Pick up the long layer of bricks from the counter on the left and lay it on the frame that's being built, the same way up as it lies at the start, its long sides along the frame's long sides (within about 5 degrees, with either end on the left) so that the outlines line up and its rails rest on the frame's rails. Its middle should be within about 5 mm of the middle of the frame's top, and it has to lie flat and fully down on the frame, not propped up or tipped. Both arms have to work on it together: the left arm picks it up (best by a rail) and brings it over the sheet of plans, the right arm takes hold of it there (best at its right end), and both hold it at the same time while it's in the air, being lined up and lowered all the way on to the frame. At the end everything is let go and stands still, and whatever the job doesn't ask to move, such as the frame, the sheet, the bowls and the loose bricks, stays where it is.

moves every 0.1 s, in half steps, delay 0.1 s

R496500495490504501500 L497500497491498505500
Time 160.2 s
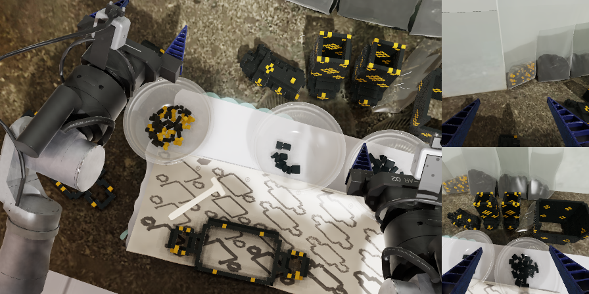C577 R565700296508557582599501489104e546697194 L474701352544525586589500454104e422698232

R494502487482506501500 L493502492484498509500
R486496488476508503500e545482553 L491492490478494511500e486490542
R486498481470514505500e555474565 L485496486471492513500e476482559
R488500481468516504500 L489492485469494516500
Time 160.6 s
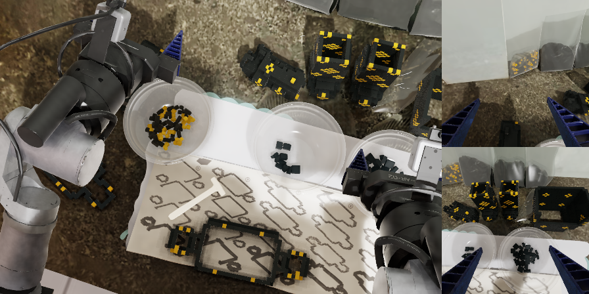C577 R564701292512571569598502481104e557691202 L471703349538544581591499458104e422696239

R485502479468516506500 L489494485469492516500
R495510470465520502500e700338552 L487492483471490513500
R496512466461524503500e638340562 L482494482470488511500e493464573
R500512465464526505500e579368560 L480498483468486512500e489458572
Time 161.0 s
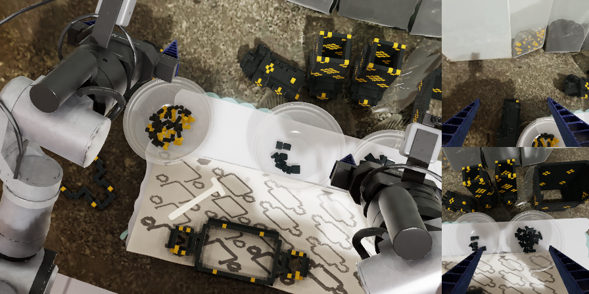C577 R559702287514586550594504467104e581673212 L467703344527566570594498465104e423691252

R498506473470522505500 L482504481467488514500
R488510474474522510500 L485504477467488510500
R491510476474526512500 L480506477469486509500
R490512474474526512500e506458525 L476508476469482507500e430420572
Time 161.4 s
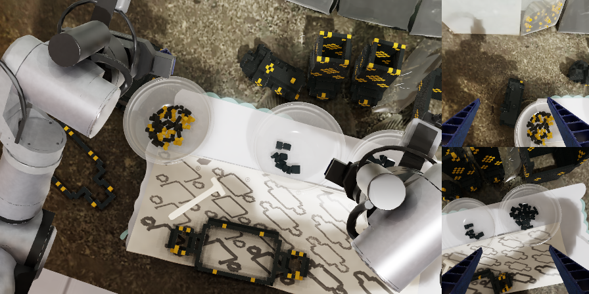C577 R556704281514595528587502451104e589657221 L463705339514583554597500475104e421682265

R488512474477526513500e502468520 L475508474469480507500e399398579
R488512474479528513500 L456514474469480514493e422402561
R487514472481528514500 L468516470467480508493
R482516474482528516500e504488501 L467518468470476505488
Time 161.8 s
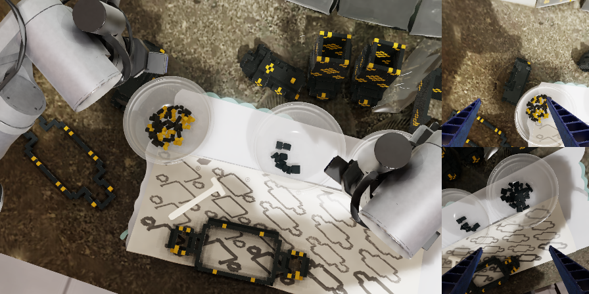C577 R553707275508599511575501434104e589652224 L458707332505594534599499490098e410667275

R483518472482530516500e509484495 L465518467472474504491
R490516474486532515500 L464522465475474501487
R486518473488532516500 L464524465477472501490
R485520471488534516500 L463530461479470500485e471486494
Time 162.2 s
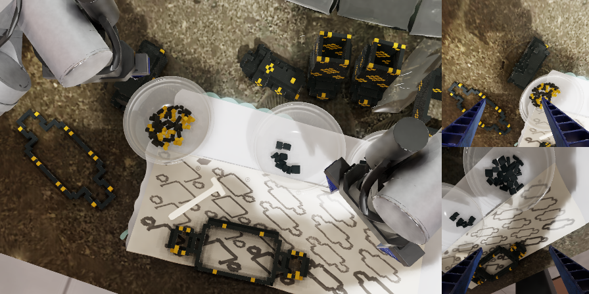C577 R549710269497600499558502419104e591651222 L452711325500599516600499510082e405661277

R486520473490534516500e522486475 L461532460481466500490
R486520475492534515500e526476469 L461534460485464498485
R490520474493534511500 L465536461486464496490
R485520471493534512500 L468536464491464497485e453492477
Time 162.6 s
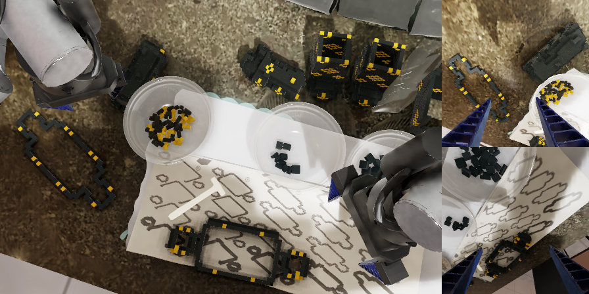C577 R546714264485599496535501406104e594651216 L444718317499600504594500535064e399660274

R486520473495534512500 L469538466495464497489e447484476
R487520477497534509500e518498457 L467540468498466501485
R487516479499532509500e515496460 L478538469498470499490
R495512483499520504500 L486524481498478499494
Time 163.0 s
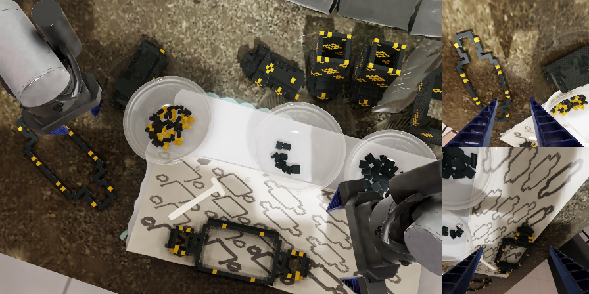C577 R543718260477597498510501401104e597652209 L439726310500600501582500558046e391660269

R494510487499518502500 L488518489500480500500e477478494
R495508491501518502500 L491518492500480500500e476472497
R495510491501516502500 L488518489499486502500
R498508492501514502500 L493516492500488500500
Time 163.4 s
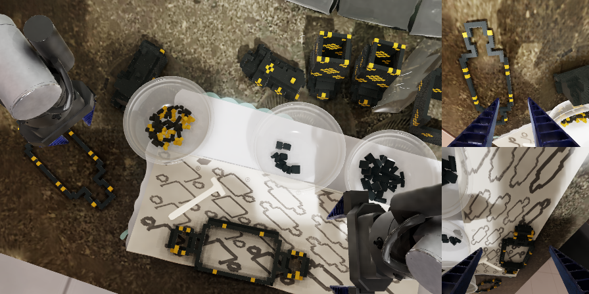C577 R541720258475597501498501400104e598653204 L437729308500600501573500568045e388658267

R498506494501510502500 L491514492500490500500
L497506497e490484501
R499504496500510500500 L500500500e493480504
R496506495500518500500
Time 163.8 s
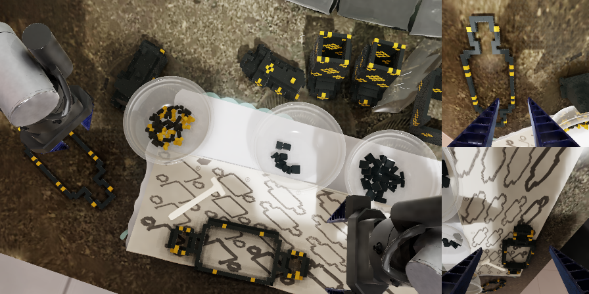C577 R541721257474597503491501400104e599653201 L436731308500600501570500571045e386657267

R495508491501520502500
R496508493501518502500
R498504494500508500500
Le497490503
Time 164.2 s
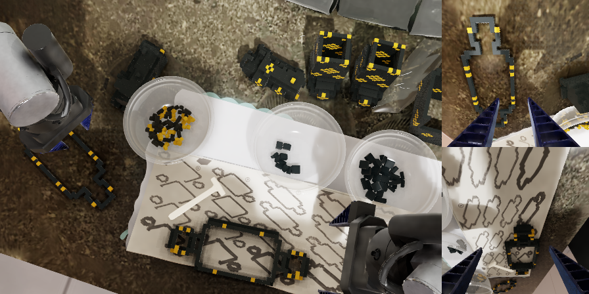C577 R540722256474596506479501402104e599653198 L436731307500600501570500571045e386656267

Le497490503
hold
hold
hold
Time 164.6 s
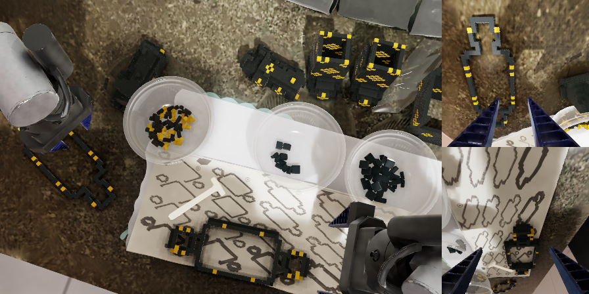C577 R540722256474596506479501402104e599653198 L436731307500600501570500571045e386656267

L498516501
L496530499
L494542495
L494544495
L496534495
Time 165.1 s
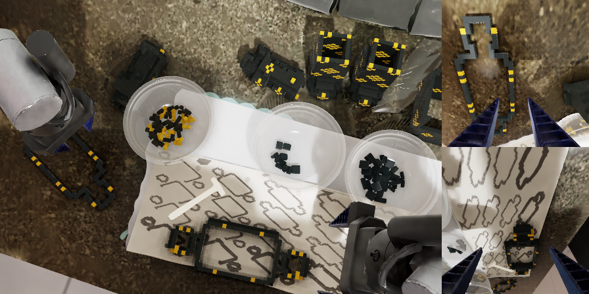C577 R540722256474596506479501402104e599653198 L436738308500600501570499571045e386657266

L497524497
L498514499
L498510499
L498506499500500500460
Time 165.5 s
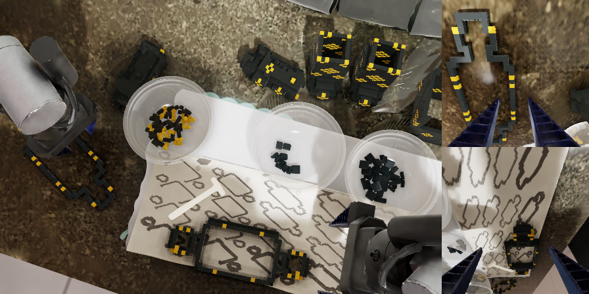C577 R540722256474596506479501402104e599653198 L436741307500600501570499571045e387659266

L498506499500500500460
L498504499500500500468
L498502499500500500488
L498502499500500500494
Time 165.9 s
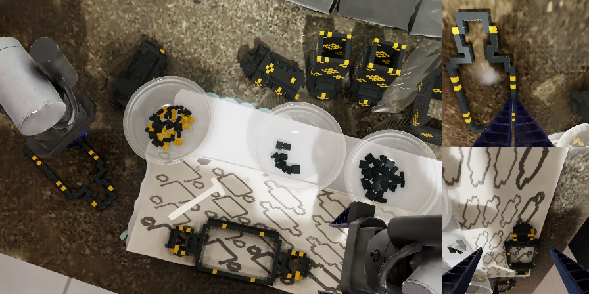C577 R540722256474596506480501402104e599653198 L436741307500600501570499571006e387659266

L498502499500500500495
L498502499500500500495
L501498498498496501495
L505492496498494501495
L515480493500486500495
